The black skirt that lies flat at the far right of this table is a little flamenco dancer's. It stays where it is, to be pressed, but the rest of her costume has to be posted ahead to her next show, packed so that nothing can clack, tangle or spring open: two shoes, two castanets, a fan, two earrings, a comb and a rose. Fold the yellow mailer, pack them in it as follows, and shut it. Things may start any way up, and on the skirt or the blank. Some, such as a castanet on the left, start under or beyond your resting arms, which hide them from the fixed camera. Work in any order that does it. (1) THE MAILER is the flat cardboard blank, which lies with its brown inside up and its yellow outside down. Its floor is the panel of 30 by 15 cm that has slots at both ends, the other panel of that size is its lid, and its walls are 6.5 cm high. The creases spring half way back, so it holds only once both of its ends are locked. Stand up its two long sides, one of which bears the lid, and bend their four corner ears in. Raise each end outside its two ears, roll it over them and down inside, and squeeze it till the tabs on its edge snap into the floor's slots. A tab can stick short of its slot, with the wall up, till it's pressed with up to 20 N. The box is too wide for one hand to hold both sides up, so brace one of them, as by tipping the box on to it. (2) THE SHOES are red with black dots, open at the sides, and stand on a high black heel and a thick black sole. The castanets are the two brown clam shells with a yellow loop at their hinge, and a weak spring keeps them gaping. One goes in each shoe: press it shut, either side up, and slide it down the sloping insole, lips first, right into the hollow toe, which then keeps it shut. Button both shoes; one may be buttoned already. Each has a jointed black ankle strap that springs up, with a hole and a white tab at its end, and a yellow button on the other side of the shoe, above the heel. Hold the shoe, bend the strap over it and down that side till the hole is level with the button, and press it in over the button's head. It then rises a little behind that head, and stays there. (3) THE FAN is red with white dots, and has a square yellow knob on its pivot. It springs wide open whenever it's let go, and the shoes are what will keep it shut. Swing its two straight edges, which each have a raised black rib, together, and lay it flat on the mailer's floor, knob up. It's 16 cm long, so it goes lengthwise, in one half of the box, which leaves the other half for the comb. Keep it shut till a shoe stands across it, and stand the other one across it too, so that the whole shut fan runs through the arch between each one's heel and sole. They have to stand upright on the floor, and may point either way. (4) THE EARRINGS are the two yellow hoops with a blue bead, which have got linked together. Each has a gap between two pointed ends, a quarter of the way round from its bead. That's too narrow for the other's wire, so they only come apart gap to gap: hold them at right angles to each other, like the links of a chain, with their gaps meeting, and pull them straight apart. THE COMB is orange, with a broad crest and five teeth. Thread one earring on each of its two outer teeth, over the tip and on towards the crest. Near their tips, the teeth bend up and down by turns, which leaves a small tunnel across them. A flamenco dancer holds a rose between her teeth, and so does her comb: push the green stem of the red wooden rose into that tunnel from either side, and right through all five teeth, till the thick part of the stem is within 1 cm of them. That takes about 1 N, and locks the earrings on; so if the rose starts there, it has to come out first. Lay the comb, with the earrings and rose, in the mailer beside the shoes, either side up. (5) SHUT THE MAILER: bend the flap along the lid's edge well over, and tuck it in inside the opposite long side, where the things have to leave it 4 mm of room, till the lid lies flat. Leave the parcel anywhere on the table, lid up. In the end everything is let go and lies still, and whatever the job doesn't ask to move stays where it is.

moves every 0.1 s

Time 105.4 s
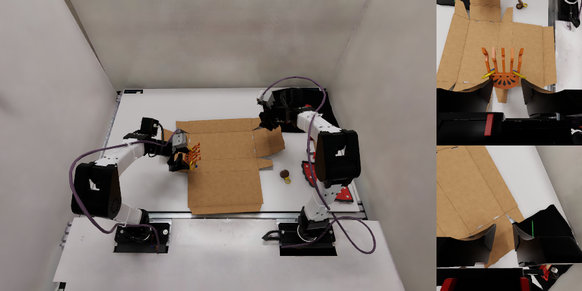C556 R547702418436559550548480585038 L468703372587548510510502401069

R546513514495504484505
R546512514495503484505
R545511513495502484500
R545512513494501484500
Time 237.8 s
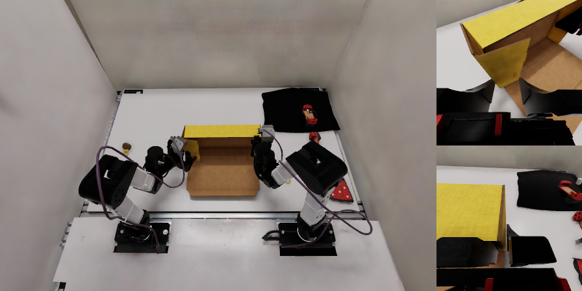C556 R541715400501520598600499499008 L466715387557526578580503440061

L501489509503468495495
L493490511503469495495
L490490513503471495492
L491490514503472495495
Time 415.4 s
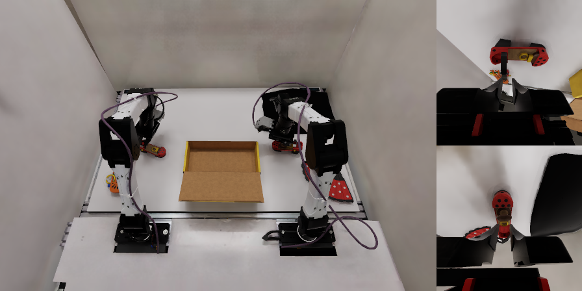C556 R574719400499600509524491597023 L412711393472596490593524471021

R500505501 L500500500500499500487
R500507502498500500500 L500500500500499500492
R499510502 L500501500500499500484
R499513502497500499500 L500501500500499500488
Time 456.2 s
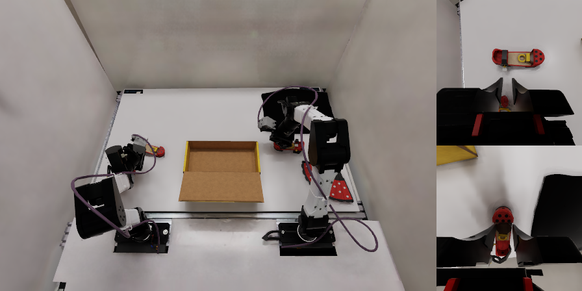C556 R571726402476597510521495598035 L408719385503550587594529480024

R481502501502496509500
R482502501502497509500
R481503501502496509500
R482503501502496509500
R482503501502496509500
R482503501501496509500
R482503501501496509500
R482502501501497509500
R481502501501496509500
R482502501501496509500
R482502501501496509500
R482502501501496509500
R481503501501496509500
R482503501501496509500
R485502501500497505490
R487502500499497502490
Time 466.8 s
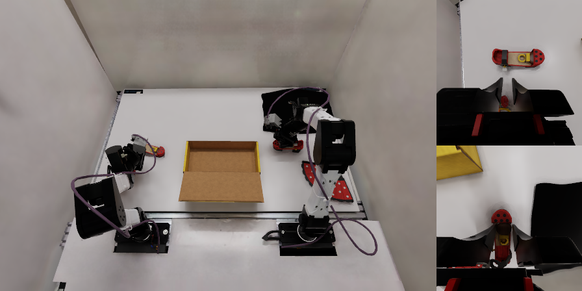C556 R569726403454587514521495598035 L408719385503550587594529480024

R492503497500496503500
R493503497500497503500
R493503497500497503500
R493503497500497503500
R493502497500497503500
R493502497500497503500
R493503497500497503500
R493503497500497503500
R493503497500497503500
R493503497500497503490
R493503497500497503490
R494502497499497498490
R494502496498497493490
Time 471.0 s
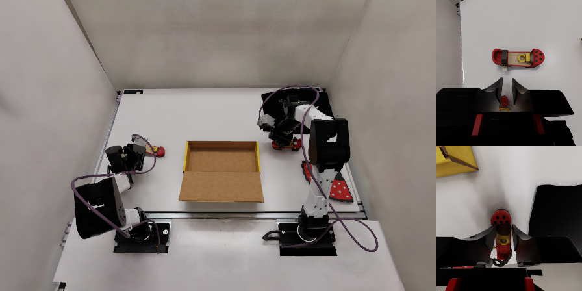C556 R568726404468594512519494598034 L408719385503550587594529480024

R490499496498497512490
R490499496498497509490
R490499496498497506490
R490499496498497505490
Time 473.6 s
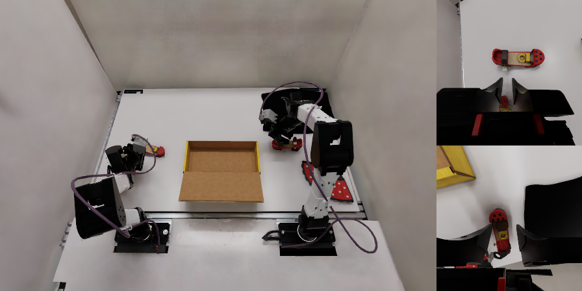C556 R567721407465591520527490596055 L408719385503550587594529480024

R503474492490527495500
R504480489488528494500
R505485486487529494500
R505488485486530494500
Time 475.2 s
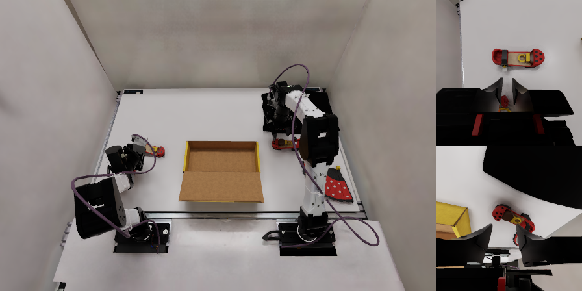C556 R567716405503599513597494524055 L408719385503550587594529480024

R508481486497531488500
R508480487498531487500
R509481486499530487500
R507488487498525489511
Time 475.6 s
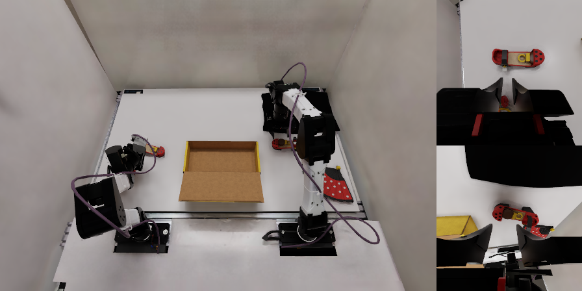C556 R567715405513599510599487501055 L408719385503550587594529480024

R505493489498520491511
R505493491498514493508
R504494492498509495516
R503492494498505496516
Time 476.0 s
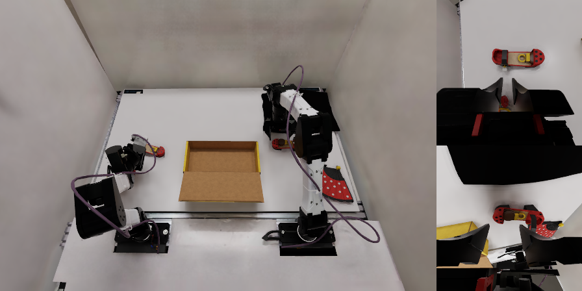C556 R567718404517598506598484486076 L408719385503550587594529480024

R503491495498503497511
R502492496498502497500
R502492496498502497500
R501491497
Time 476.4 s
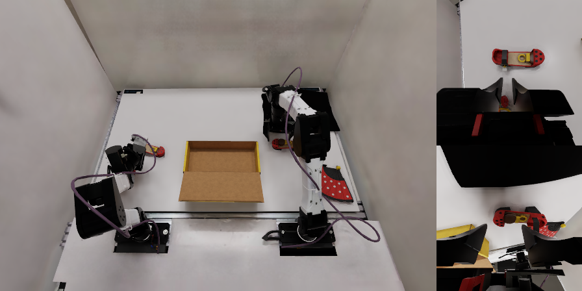C556 R566721405517598504598483486081 L408719385503550587594529480024

R500491498499502498500
R500489497
R500486497
R500484496
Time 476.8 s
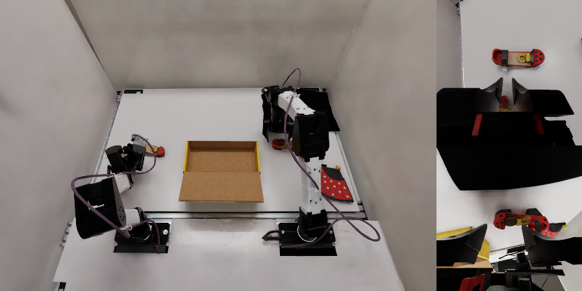C556 R566723405518598503597483485081 L408719385503550587594529480024

R501483496
R501483496
R501483496
R501483496
R501483496
R501483496
R501484495
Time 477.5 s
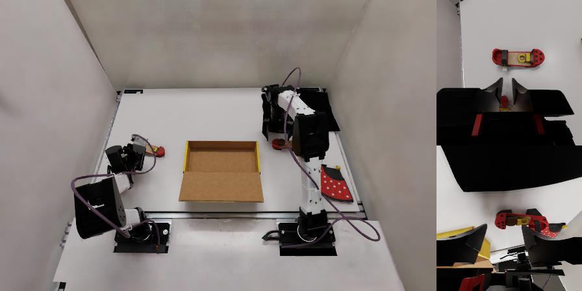C556 R566722406517598505597484485081 L408719385503550587594529480024

R502487494
R503489494
R503491496
R503492499
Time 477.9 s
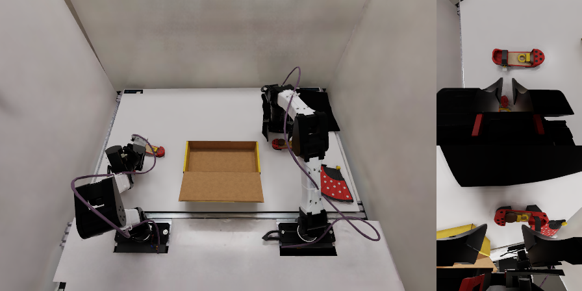C556 R566721404518598502597482484081 L408719385503550587594529480024

R503492501
R502492502
R502492502
R502492502
R502492503503499500500
R502492503503499500500
R502492503503499500500
R502492503503499500500
R502492503503499500500
R502493502
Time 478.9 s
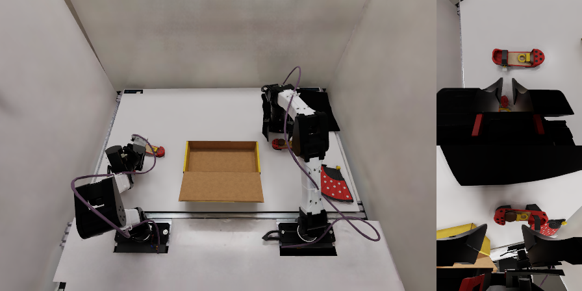C556 R566720404518598502597483484081 L408719385503550587594529480024

R502494502
R503498500
R503502499
R503503499
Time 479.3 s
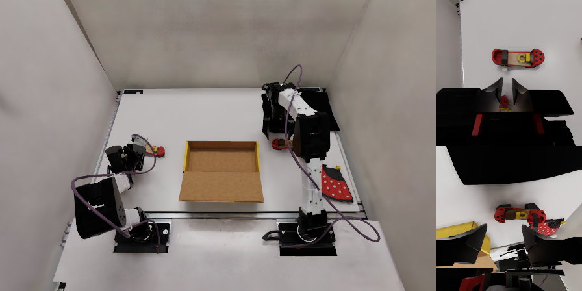C556 R566718404518598504597483484081 L408719385503550587594529480024

R503503499
R503503499
R503503499
R503503499
R503503499
R502503499
R501503499
R501503499
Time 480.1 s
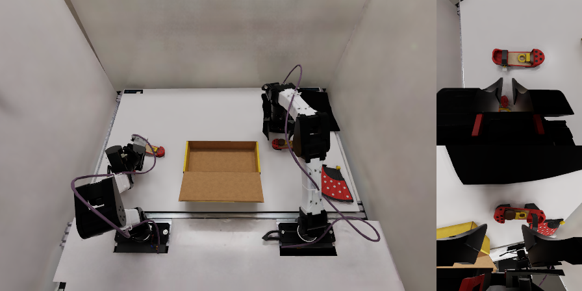C556 R566718404518598504597483485081 L408719385503550587594529480024

R501502499
R501502499
R500502499
R500502499
R500502500
R501502500
R501502500
R501502500
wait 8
R501505501499500499500
R503509502498501499500
R504513501497501499500
R504516501496501499500
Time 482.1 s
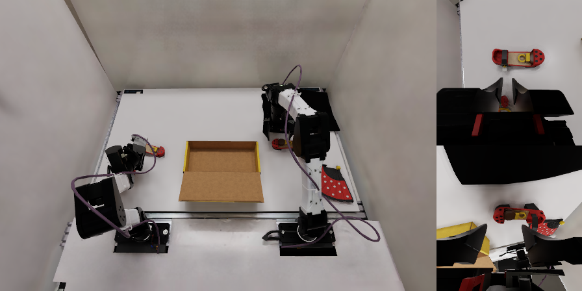C556 R566718404519598504597482485081 L408719385503550587594529480024

R505518501496501499500
R505521501495501499500
R505520501495501499500
R505520501495501499500
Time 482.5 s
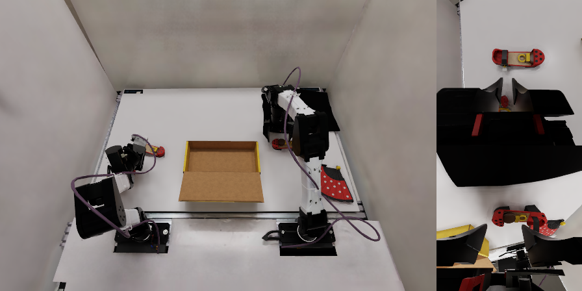C556 R567722404519598501597481485081 L408719385503550587594529480024

R504517501496501500500
R504513502497501500500
R503510503
R502509503
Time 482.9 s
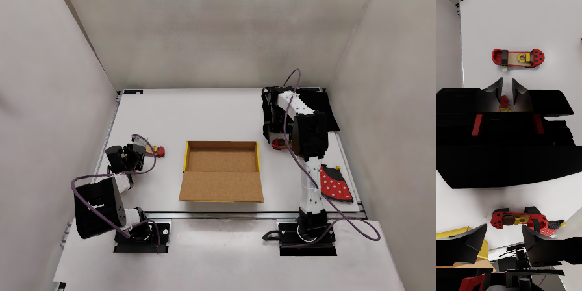C556 R567723403520598499597481485081 L408719385503550587594529480024

R502509503
R502509503
R502509502
R502509503
R502509502
R502510502
R502510502
R502509502
R502509502
R502509502
R502509502
R502509502
R502509502
R502509502
R502508501
R501506501
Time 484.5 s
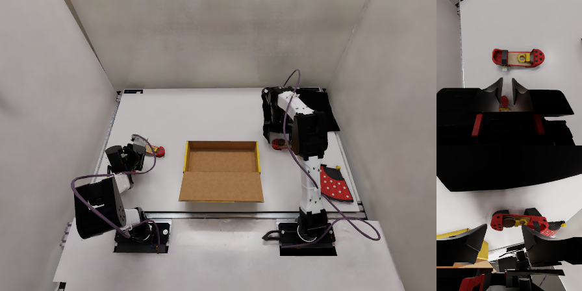C556 R568724404520598499597480485081 L408719385503550587594529480024

R501505501
R500505501
R500505501
R500505501
R500505501
R501505501
R501504500
R501503500
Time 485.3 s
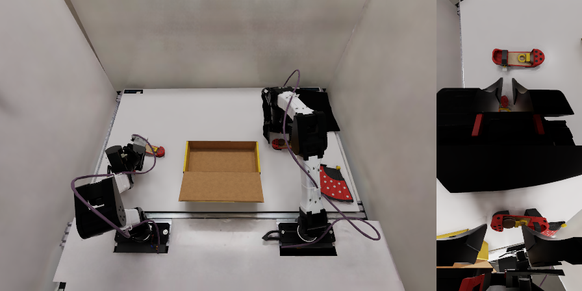C556 R568725404520598498597480485081 L408719385503550587594529480024

R500503500
R500503500
R500503500
R500503500
R500503500
R500503500
R500503500
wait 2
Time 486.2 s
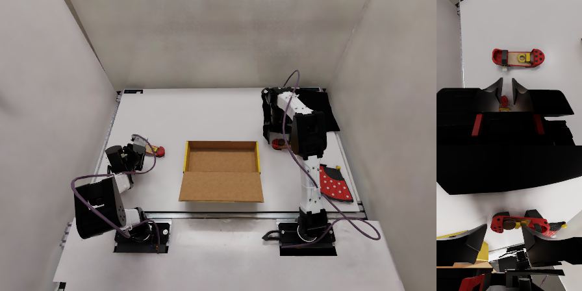C556 R568726404520598498597480485081 L408719385503550587594529480024

hold
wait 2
R500499500500500500495
R500500500500500500495
R500500500500500500492
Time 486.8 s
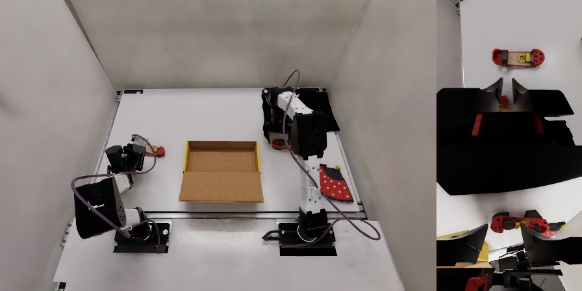C556 R568726404520598498597480485077 L408719385503550587594529480024

R500500500500500500492
R500500500500500500492
R500500500500500500492
R499500500500500500492
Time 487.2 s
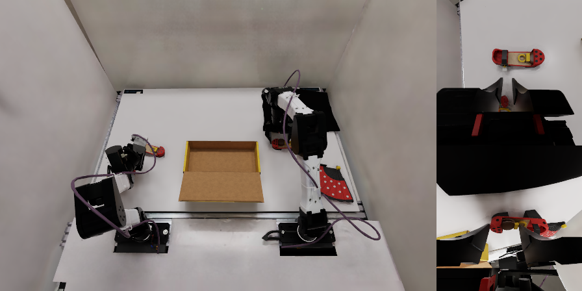C556 R568726404520598498597480485067 L408719385503550587594529480024

R498500500500500500492
R499500499500500500492
R499500499500500500492
R498500500500500500492
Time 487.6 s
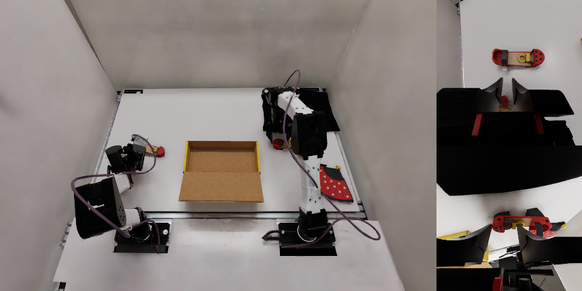C556 R568725404520598498597480485057 L408719385503550587594529480024

R499500499500500500492
R499500499500500500492
R499500499500500500492
R499500499500500500492
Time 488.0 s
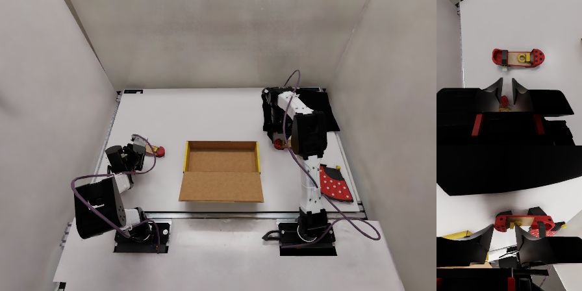C556 R568726405520598498597480485048 L408719385503550587594529480024

R499500499500500500492
R499500499500500500492
R499500498499500500495
R499500498499500500495
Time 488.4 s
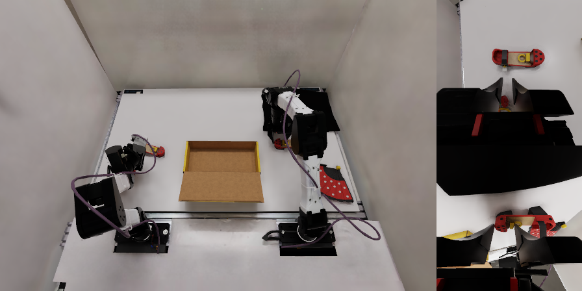C556 R568726405520598498597480485046 L408719385503550587594529480024

R499500498499500500506
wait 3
R499500500500500500490
hold
hold
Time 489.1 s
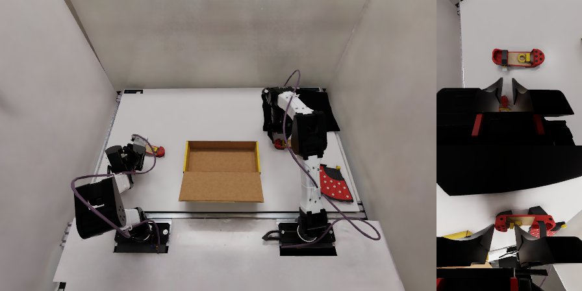C556 R568725404520598498597480485046 L408719385503550587594529480024

hold
hold
R500500500500500500514
R500500500500500500513
R500500500500500500511
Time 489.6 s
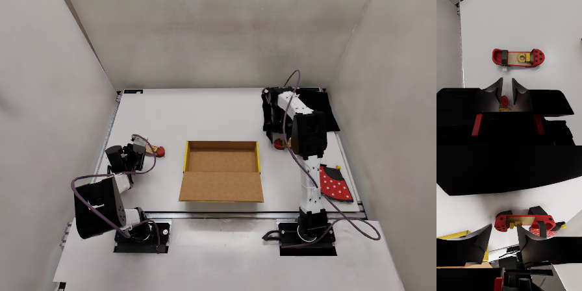C556 R568725404520598498597480485058 L408719385503550587594529480024

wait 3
R497487500503499501500
R494474500507498501500
R494463499510498502500
R493452498513497503500
R502448495510496502500
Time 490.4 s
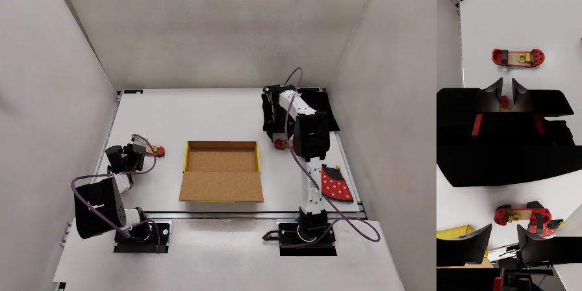C556 R568721403519598501597481485058 L408719385503550587594529480024

R510451492504496500500
R523461485497495499500
R529468481493495498500
R529474482494496498500
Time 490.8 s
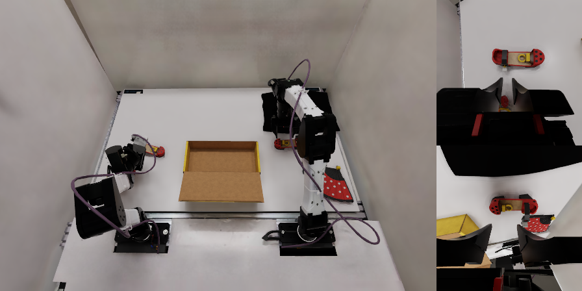C556 R572711401519598502597481488058 L408719385503550587594529480024

R528475484494496498490
R522475487496496498490
R520474489497496498492
R519478489498496497500
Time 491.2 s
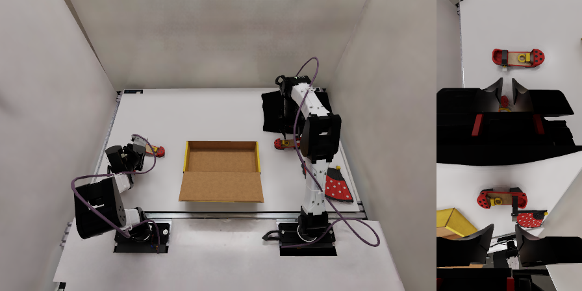C556 R578707398519598496598480491048 L408719385503550587594529480024

R517485491498497497478
R513491494498498498478
R510494496498499498484
R509497497
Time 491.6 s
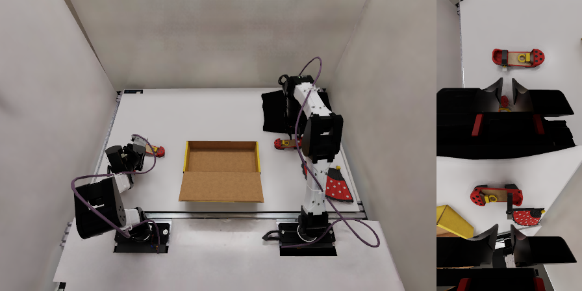C556 R580706397520598494598480492027 L408719385503550587594529480024

R509500498498499498500
R509504497497499498500
R509504497497499498500
R508503497497499498500
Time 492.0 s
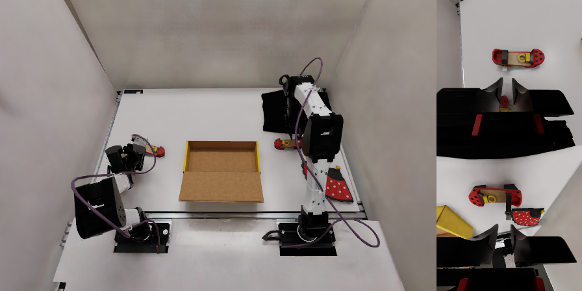C556 R581707397520598493598480492027 L408719385503550587594529480024

R507502498498499498500
R507500498
R507500498
R506500498
R506500498
R506500498
R506499498
R506500498
R506500498
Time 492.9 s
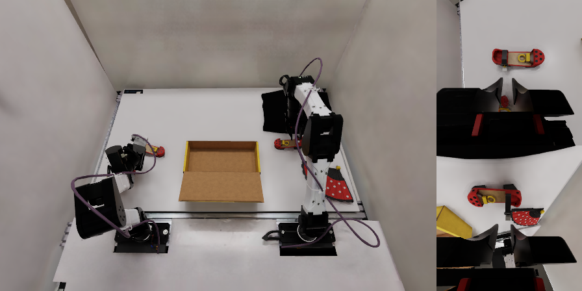C556 R581707397520598492597479492027 L408719385503550587594529480024

R505500498
R505500498
R505500498
R504500498
R503500498
R501500498
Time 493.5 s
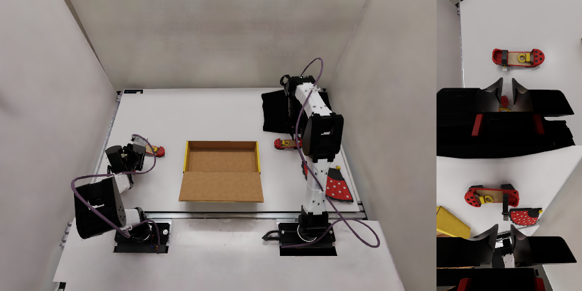C556 R583707396522597492597478493027 L408719385503550587594529480024

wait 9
R501505500498500500500
R502508500497500500500
R503511500496500500500
R503508501
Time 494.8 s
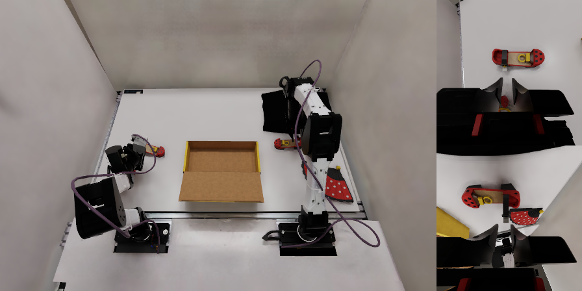C556 R583710396522597488597477494027 L408719385503550587594529480024

R503506501
R504504502499501500500
R504506502
R504508502498501500500
